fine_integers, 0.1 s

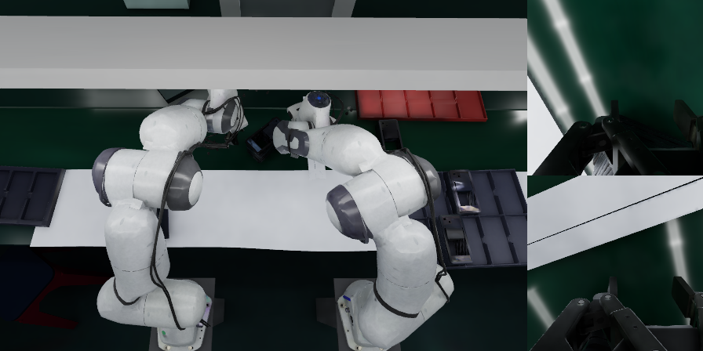R 559 -88 40, 2 9 -100, -95 31 1, 56. L 601 138 57, -4 -10 -99, 95 -31 -1, 57. Camera 2 39 1184, 36 0 -93, 1 -100 0
55929,-8840,3960,-17981,24855,943,5624,60137,13831,5746,24950,18056,-1445,5681

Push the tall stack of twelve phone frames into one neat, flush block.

54626,-6409,3771,-14844,26634,832,7642,62954,11191,3651,26887,14952,-1694,7646
